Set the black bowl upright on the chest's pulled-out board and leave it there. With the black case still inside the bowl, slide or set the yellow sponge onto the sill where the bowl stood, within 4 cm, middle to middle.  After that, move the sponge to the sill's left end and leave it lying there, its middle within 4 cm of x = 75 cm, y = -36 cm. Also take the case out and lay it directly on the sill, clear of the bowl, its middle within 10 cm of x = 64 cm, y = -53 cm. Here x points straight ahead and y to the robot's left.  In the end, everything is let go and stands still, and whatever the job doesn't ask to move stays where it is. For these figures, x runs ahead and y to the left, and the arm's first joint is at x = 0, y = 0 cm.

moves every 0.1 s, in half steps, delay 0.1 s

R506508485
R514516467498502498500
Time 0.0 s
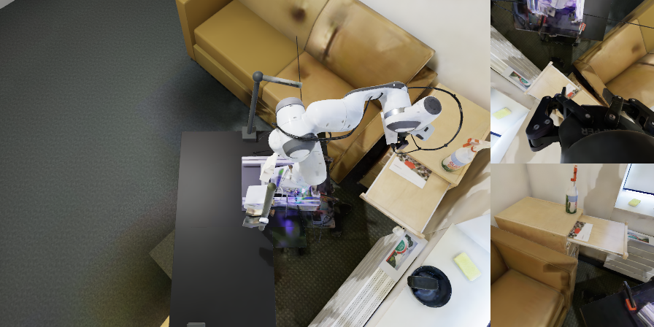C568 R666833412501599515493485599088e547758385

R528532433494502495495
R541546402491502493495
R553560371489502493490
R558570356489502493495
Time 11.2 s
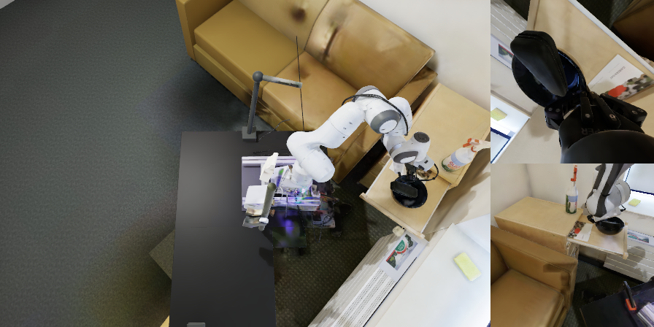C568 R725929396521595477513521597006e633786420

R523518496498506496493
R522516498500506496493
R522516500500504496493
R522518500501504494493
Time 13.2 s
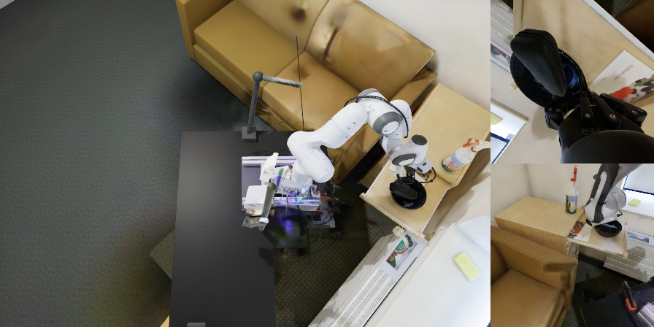C568 R728935396523595477515520597006e637792421

R498506496
R496506496
R496506496
R496506496
R496506496
R496506496
R496506496
R496506496
R496506496498502500521
R496506496498502500521
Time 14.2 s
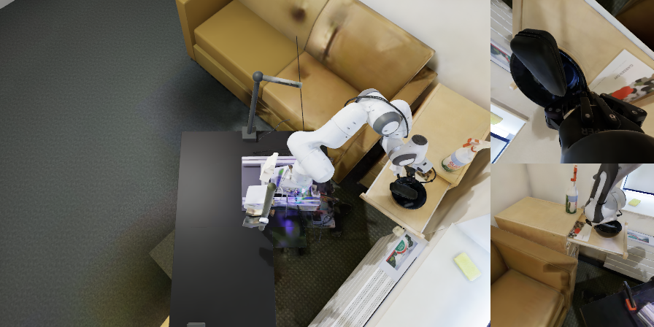C568 R728935396523595477516520597007e637792421

R496506496498500500520
R498500498500500500511
R500494500
R500490500
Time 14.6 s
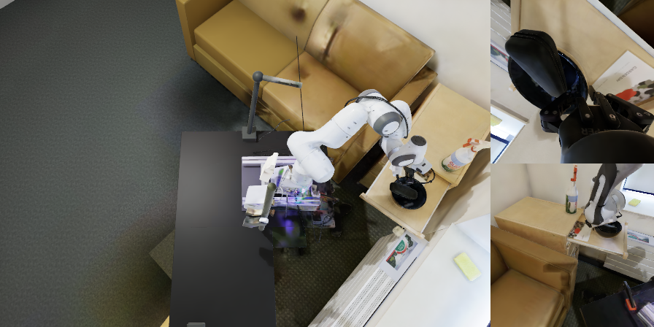C568 R728937396522594476516521596028e638793421

R498488500
R498488500
R496488500
R496488500
R496490500
R496490500
R489462507
R482434514
R473394521
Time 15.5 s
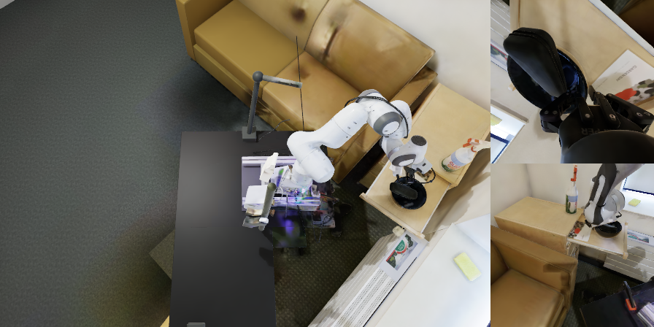C568 R729937396523594476516521597028e637793422

R461360528
R450344498502508502505
R446342464502514500505
R458380407502522498510
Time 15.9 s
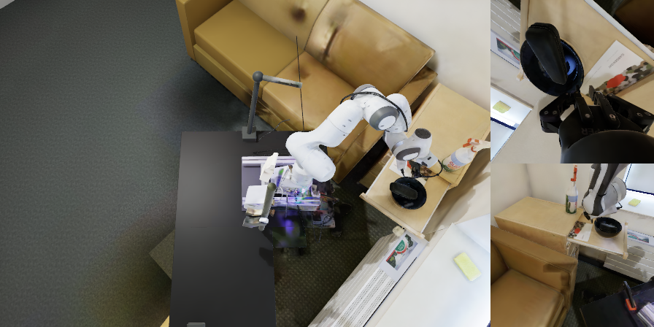C568 R731918398527593474518521596033e631785422

R471422362503528494506
R484458335503530492510
R497478327503530490506
R511484330503530488513
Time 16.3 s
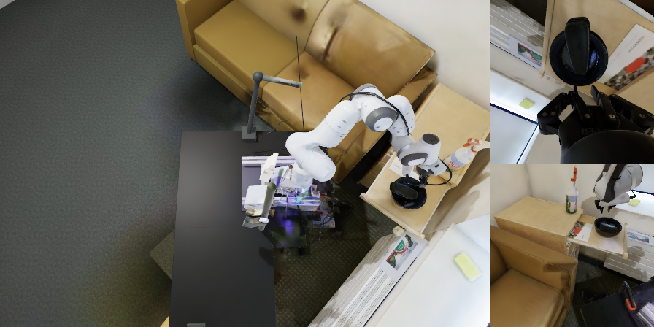C568 R732909379527592471531520593042e628779416

R521486333504530486508
R534488339504530484513
R546492344504530482507
R555496345504530482513
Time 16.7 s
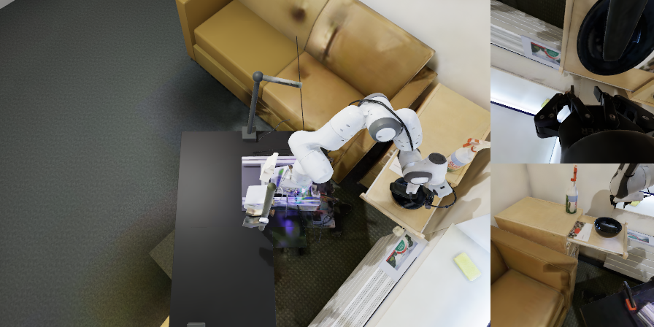C568 R736907348529589466550516585059e634781405

R561500346504530482507
R571502347502530482511
R582504346502530482506
R591508349502530482511
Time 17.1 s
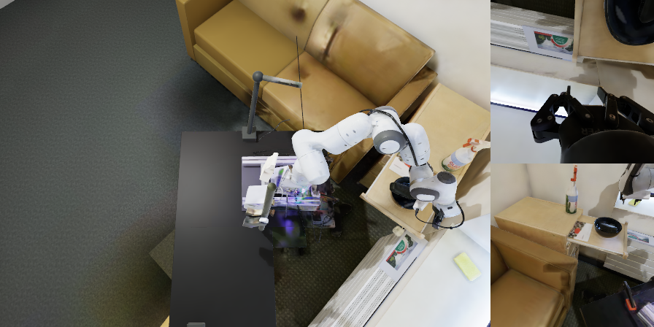C568 R744906323531587462564511576073e642789395

R597514352502532482507
R596516362504532484513
R597516372504532484507
R584512399503526488508
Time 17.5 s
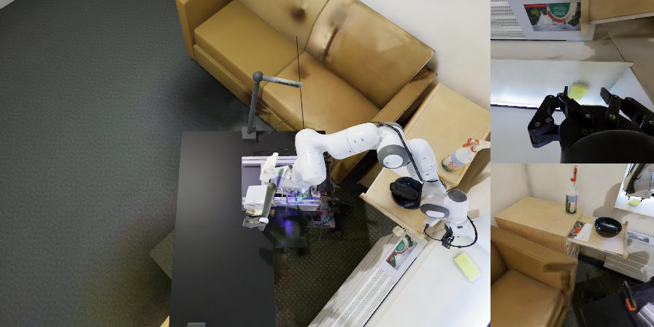C568 R754908304533584457574505567083e648800386

R573508422503520490500
R551502455503512494500
R533496477502506496500
R517490492
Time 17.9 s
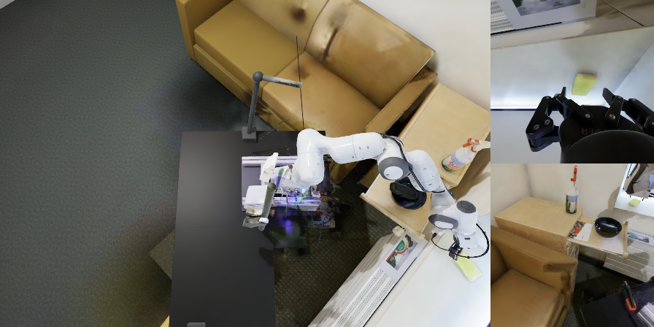C568 R764911292533582454580501559088e653813379

R508486497
R502482496
R500482496
R496482496
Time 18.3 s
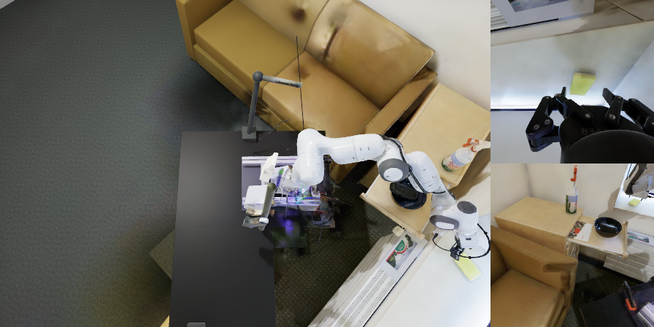C568 R765912292534582454580500560088e653815378

R496484496
R494484495
R494484495
R494484495
R494484495
R494484495
R496484496
R496486498
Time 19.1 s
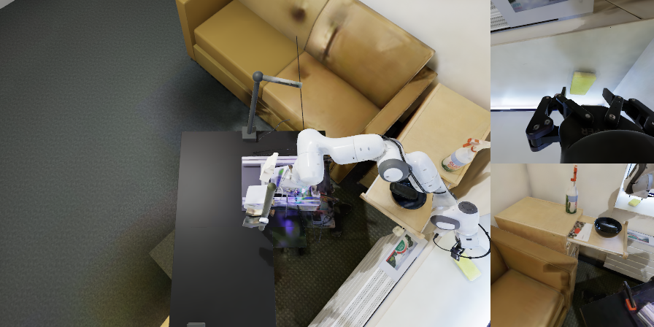C568 R765911292534582454581500559088e653815378

R496488500
R494492501
R494492501
R494492501
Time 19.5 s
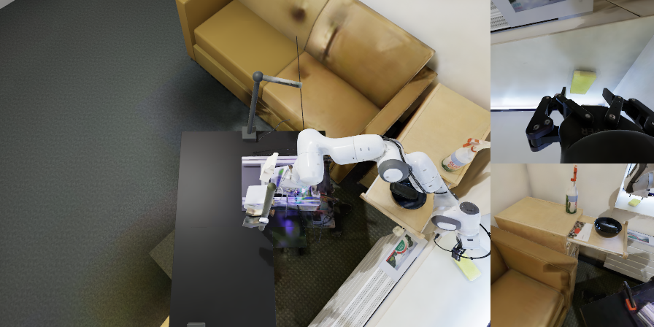C568 R765910291533583454581500559088e653815377

R494492501
R505510494496500500500
R515526490492498495500
R522540482491498495500
R529550475489498493500
R534552470489498493500
R536548468489498491500
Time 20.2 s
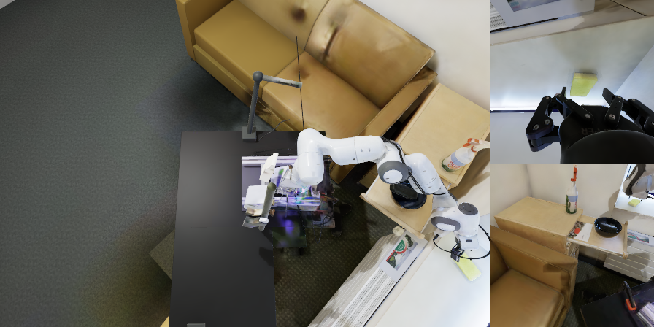C568 R766915290533582453581501558088e654820376

R536542468491498493500
R536538468493496493500
R536536470493496493500
R533538472494498495500
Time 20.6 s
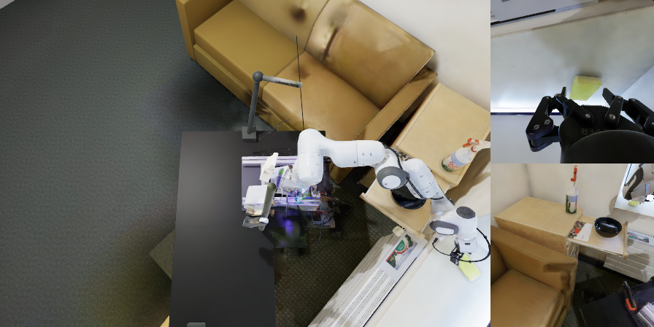C568 R769921286535580452581500559088e654828373

R526530481496498496500
R521522490
R517514496
R512508499
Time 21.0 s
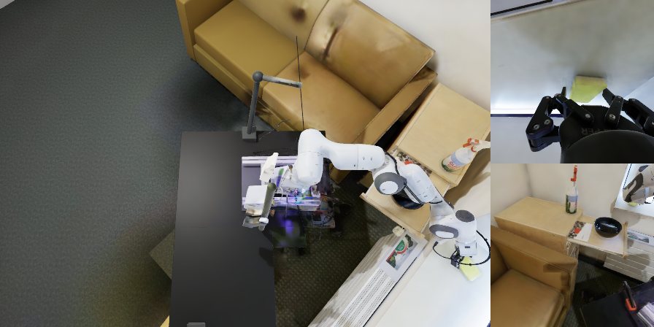C568 R771923284536580451581500559088e654834370

R510506499
R506506499
R506508499
R504510498
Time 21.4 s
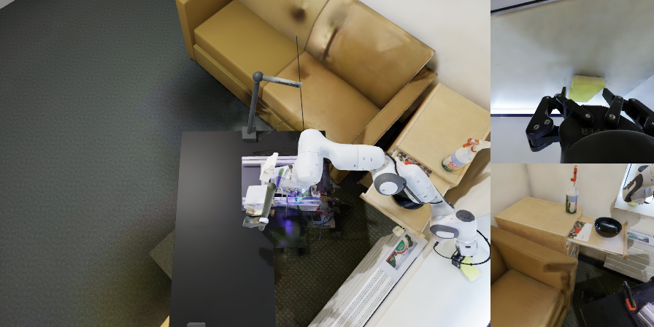C568 R772923284536580451581500559088e654835369

R504510498
R504510496
R504510496
R504508496
R504508498
R504508498
R504510498
R504512498498500500482
R504514498498500500482
R504512498498500500460
R504512498496500500460
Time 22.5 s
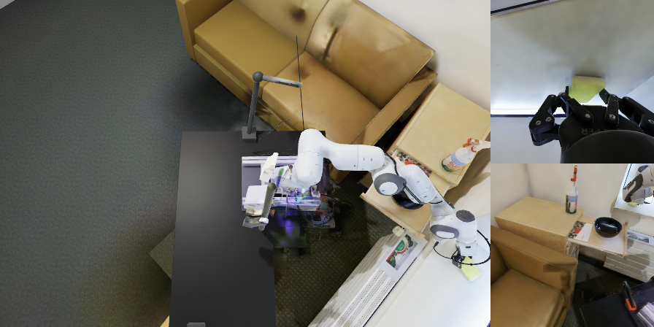C568 R772924284536580451581500559071e654835369

R504510496496500500460
R504510496496500500460
R502508496496498500460
R502508496496498500460
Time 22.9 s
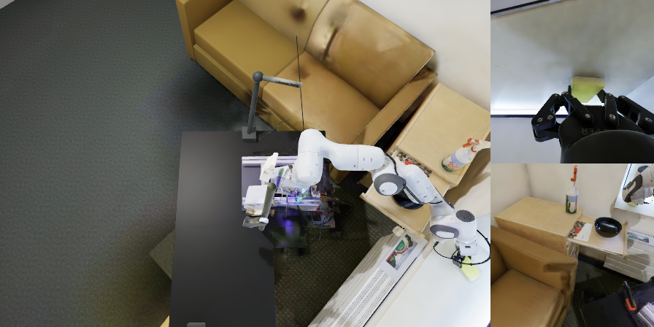C568 R772924284536580451581500559064e654835369

R502508496
R502508496
R502508496
R502508496
R491484491
R479458486
R449444474
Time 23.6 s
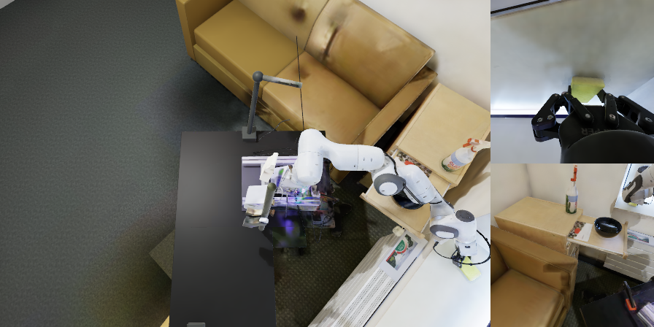C568 R772924284536579451581500559064e654835369

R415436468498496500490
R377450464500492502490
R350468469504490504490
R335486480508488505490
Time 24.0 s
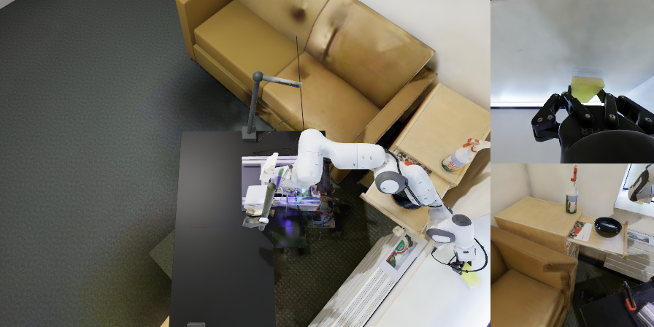C568 R764917274538576448581500559064e653826368

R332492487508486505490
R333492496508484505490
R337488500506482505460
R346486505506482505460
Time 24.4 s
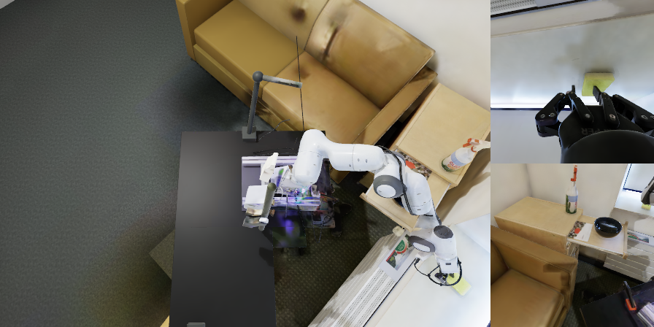C568 R739918262539577450579500561039e646812359

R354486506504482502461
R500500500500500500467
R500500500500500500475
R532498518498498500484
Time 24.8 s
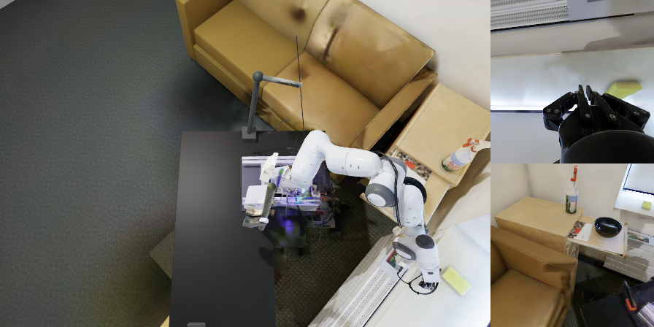C568 R724919256539578451578501562010e640804351

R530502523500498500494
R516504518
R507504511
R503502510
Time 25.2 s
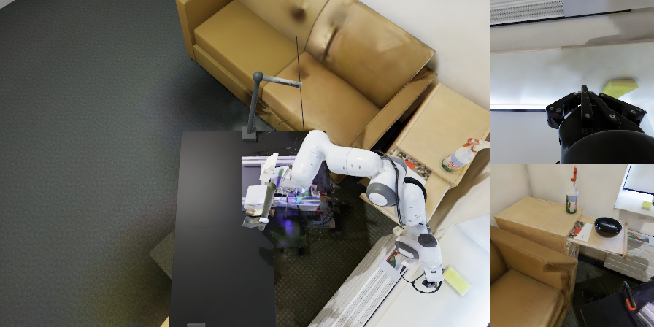C568 R727918257540578451577500563000e641806352

R503502510
R505500513
R505500513
R507500513
R524480523502500500540
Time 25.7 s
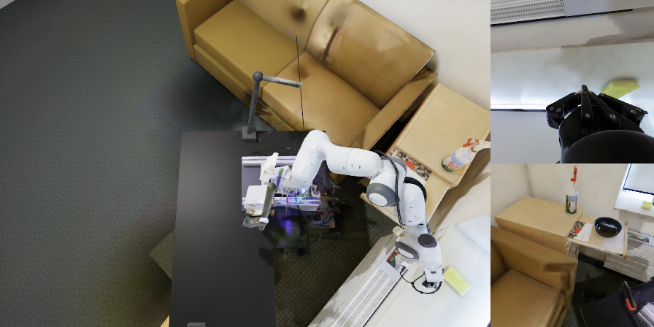C568 R727918257540577451578501563000e641806352

R543460533502500502540
R573452550506500505540
R597452567511498507540
R612466577515498510540
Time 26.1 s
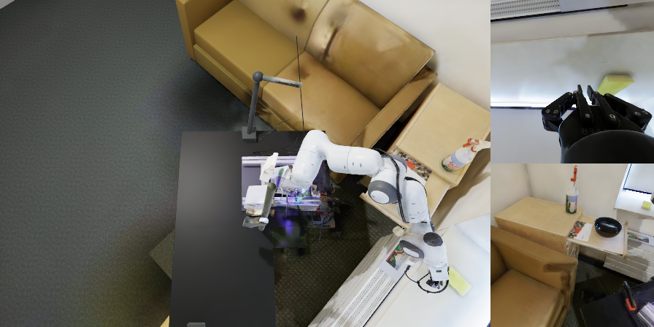C568 R735914260538579452577501564029e643806356

R616482577519498512540
R598496561515498512540
R583506546513498510540
R554512524507500507533
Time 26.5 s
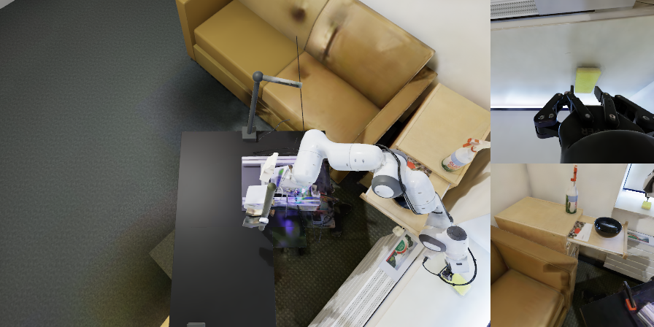C568 R748910270535584459576500565058e646807360

R531514510504500504525
R516512504500502502516
R508508505500502500507
R505504507
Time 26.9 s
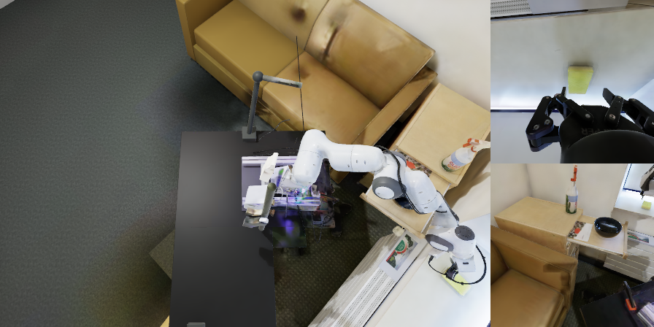C568 R753912271533586461576501565088e647811360

R505500509
R507500511
R505500511
R505500511
R505502511
R505502511
R505502511
R505502511
R505500511
R503500510
R503500508
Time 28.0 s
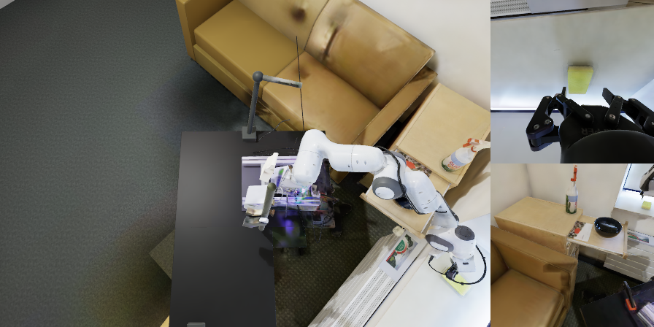C568 R754912271533586461576500565087e647812360

R501500506
R499500506
R499500506
R499500506
R499502506
R499502506
R500500504
hold
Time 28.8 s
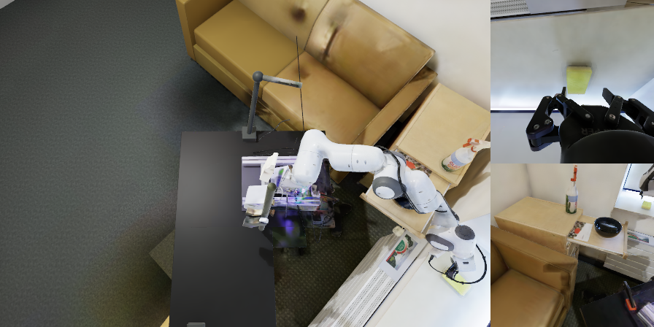C568 R754912272533586461576500565087e648812361

hold
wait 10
R507518491
R514536481498500498500
R519550474
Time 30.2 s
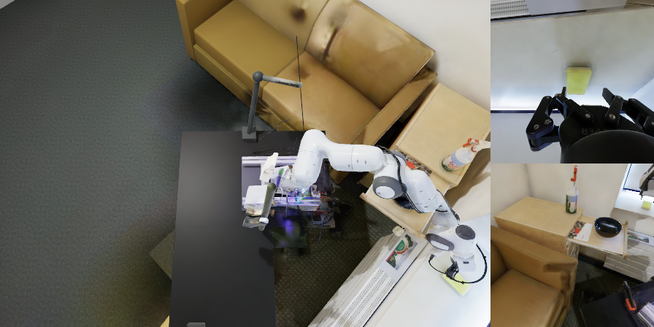C568 R754913272533586461576500565087e648813361

R524558466
R526556465
R528550467
R530544469
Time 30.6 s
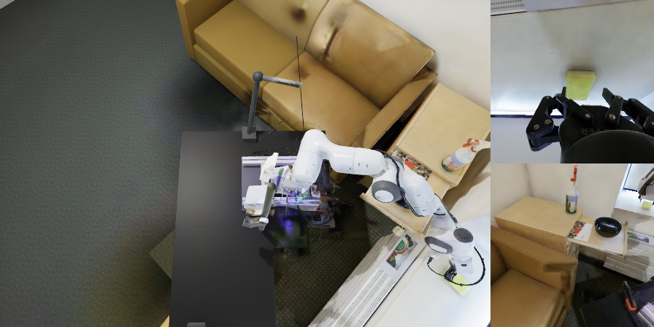C568 R755920269532586460576501564087e649821359

R529542471
R525530477
R518518482
R514508485
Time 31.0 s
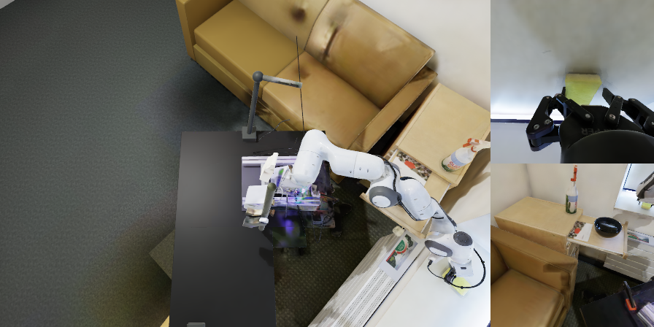C568 R758926266532586460576501565087e649830356

R509502489
R507498491
R503500490
R501500490
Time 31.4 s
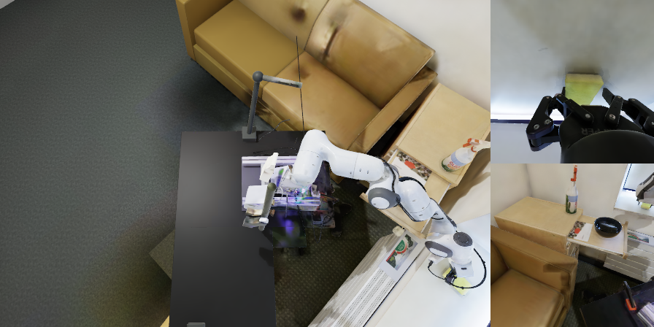C568 R759926266533585460576501565087e649832355

R501502490
R501502490
R501502490
R501502490
R499502490
R501504492
R500504496
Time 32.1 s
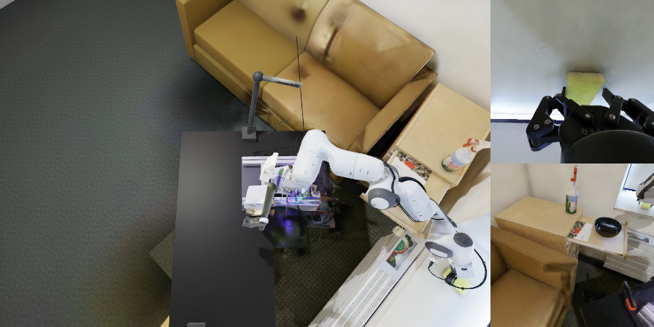C568 R759926265533585460576501564087e648833355

hold
R504502502
R504500502
R504500502
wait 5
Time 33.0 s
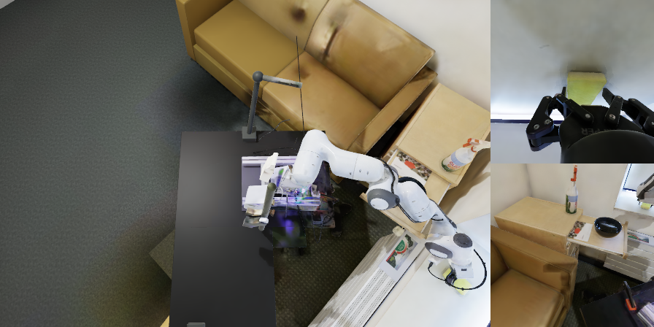C568 R759926265533585460576500564087e648833354

hold
hold
hold
hold
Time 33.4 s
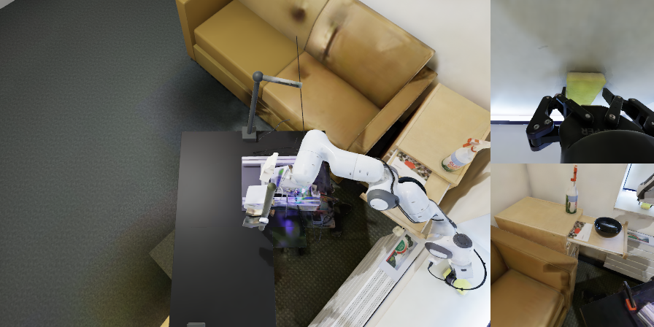C568 R759926265534585460577499564087e648833354

hold
R500498500498498502486
R500494500498498502486
R500494500498498502460
R498496500498498502460
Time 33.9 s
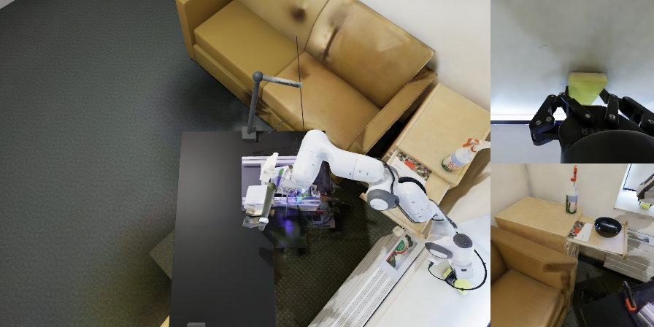C568 R760926265534585460577499564074e648833354

R496500500498498502460
R496502502500498502460
R494502501500498502460
R494502501500498502460
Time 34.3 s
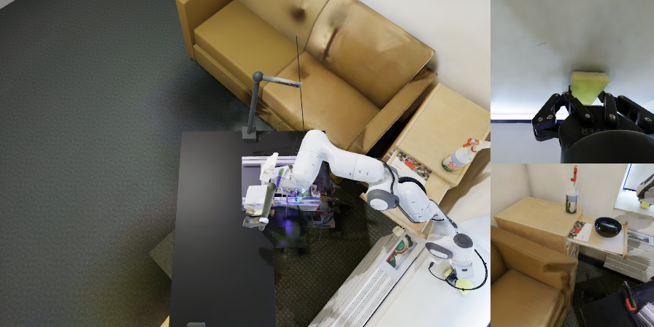C568 R760925265534585460576499564063e648833354

R494502501500498502460
R494502501
R494502501
R494502501
R494502501
R484482500
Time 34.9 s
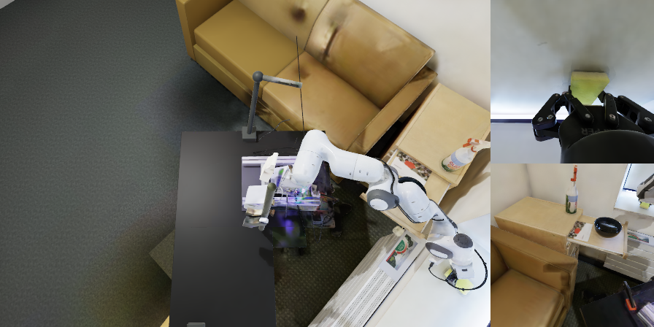C568 R760925265534585460576500565063e648833354

R472462497
R447450492
R424442492
R398452491500498500490
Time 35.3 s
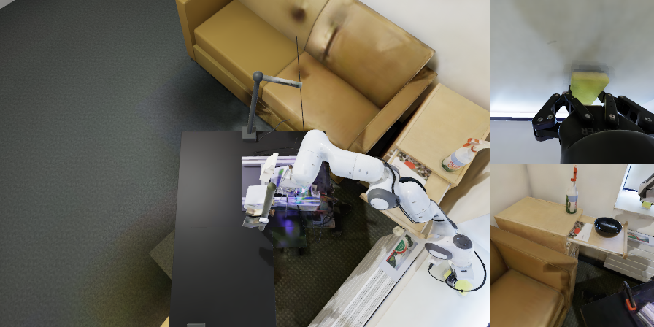C568 R757923263534585460576500565063e648828354

R380464495
R367476497502496500490
R361482501
R361482501
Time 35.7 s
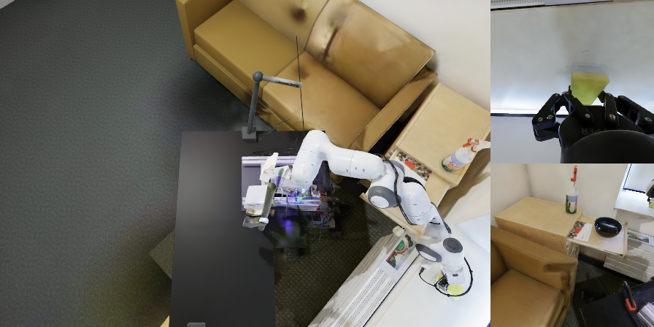C568 R743920259535585460575501567063e644815352

R363482499502498500490
R383492501
R403502503
R431512506
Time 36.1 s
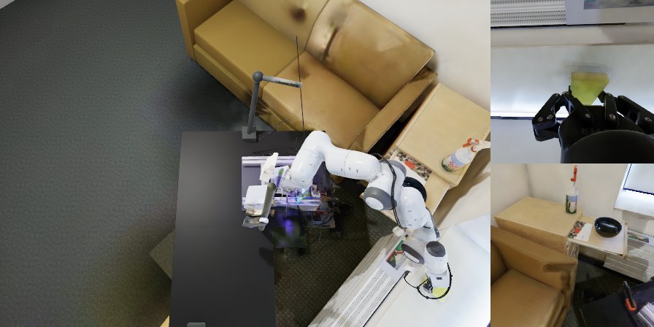C568 R726921257535585461574500568063e638805348

R453516505
R468518502
R474518497
R481510492
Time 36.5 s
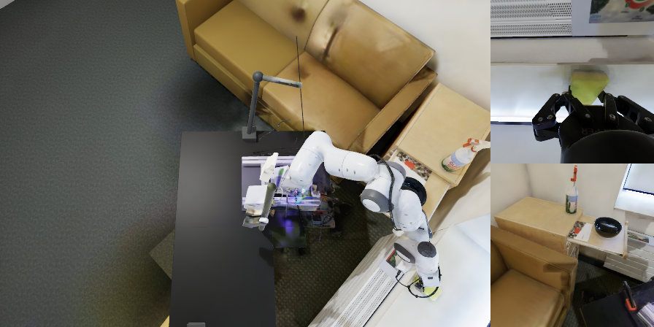C568 R720925259535586463573500568063e636803345

R483504488
R485502486496502498515
R485502486496502500515
R485502486498502500515
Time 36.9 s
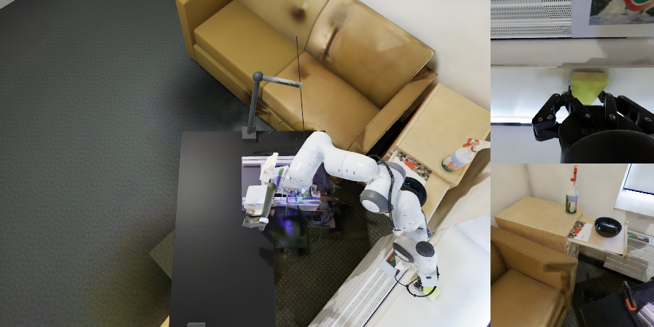C568 R719925259536586463573500569065e635803345

R487500487498502500509
R489498487
R489498487
R489498487
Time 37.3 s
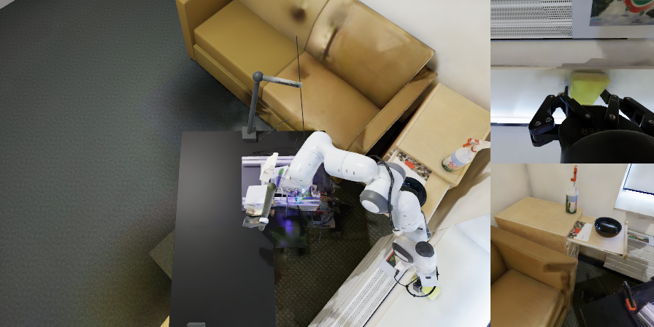C568 R719926259535586463572500569077e635803345

R489498487
R489498487
R493498489
R497498494
R498498496
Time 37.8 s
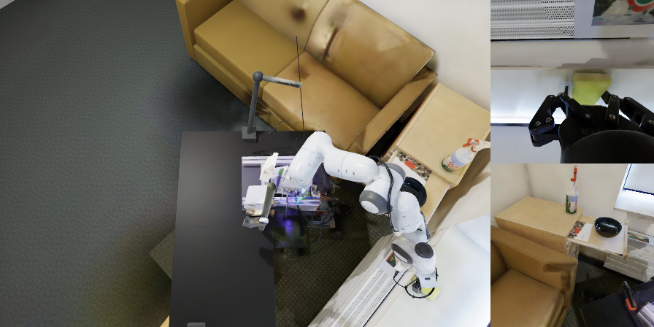C568 R718926258535586463573500568077e635803344

hold
hold
hold
hold
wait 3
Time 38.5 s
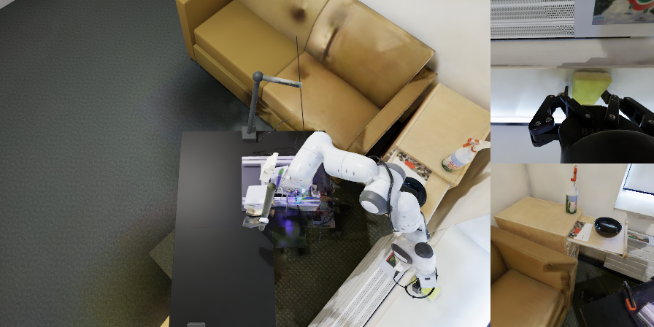C568 R718925257536585462573500568077e635803344

hold
R498500500498500500460
R498500500498500500460
R500500500500500500460
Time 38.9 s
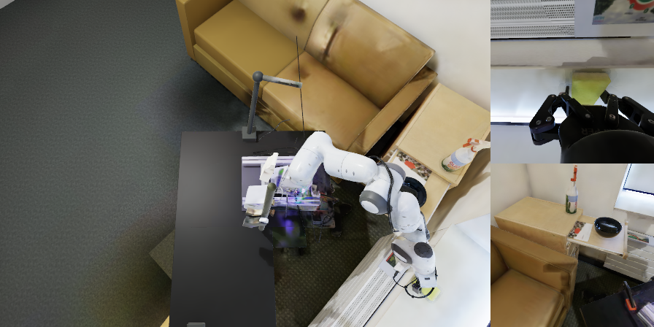C568 R718925257536585462573500568069e635803344

R500500500500500500460
R500502500500500500460
R500502500500500500460
R500502500500500500460
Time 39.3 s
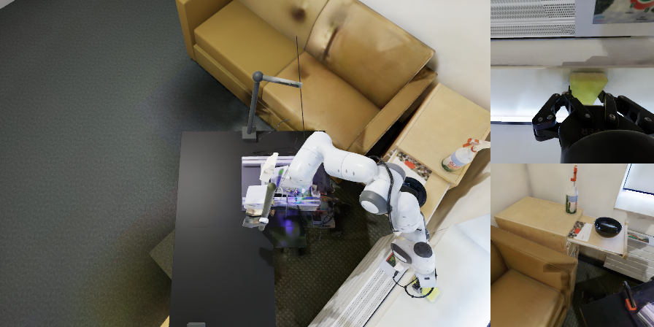C568 R718925257536585461573500568062e635803344

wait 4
R509482509
R518462518
R536448538
R552438554
R566448576504500500490
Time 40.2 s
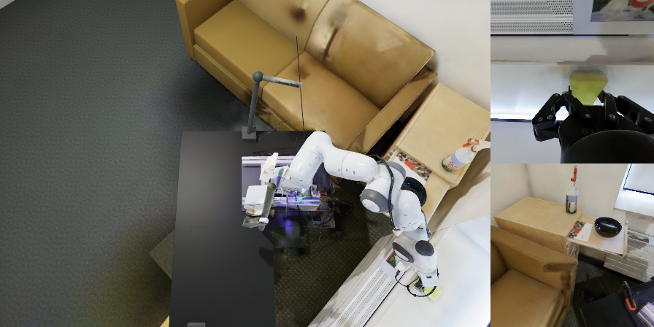C568 R722921260537584460572501570062e636802348

R572466593506502503490
R576480599508502503490
R576488597506502503490
R578492593506502503490
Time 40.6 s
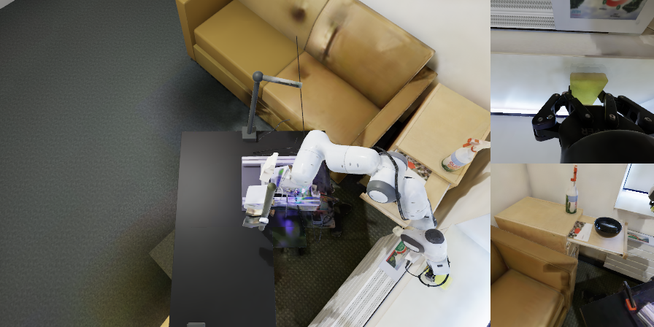C568 R733918272538584461570501572062e640801355

R583494588506504503490
R587496582506504501490
R592498581504504500490
R594504577
